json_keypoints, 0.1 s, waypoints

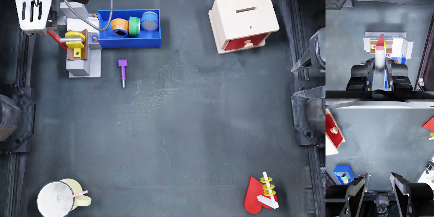R 19 -254 289, 0 43 -90, -100 1 1, 39. L 195 243 217, 0 1 -100, 100 2 0, 15. Camera -108 3 744, 18 0 -98, -2 -100 0
{"right": {"points": [18.8, -304.7, 397.9, 47.9, -253.8, 289.2, -10.8, -253.3, 289.5]}, "left": {"points": [194.9, 242.1, 336.9, 212.4, 243.7, 216.9, 177.0, 243.1, 216.9]}}

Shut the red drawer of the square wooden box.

{"right": {"points": [18.3, -304.3, 397.6, 48.4, -253.8, 288.8, -11.5, -253.4, 289.0]}, "left": {"points": [258.4, 243.6, 328.1, 269.1, 244.1, 208.1, 248.9, 243.8, 208.0]}}
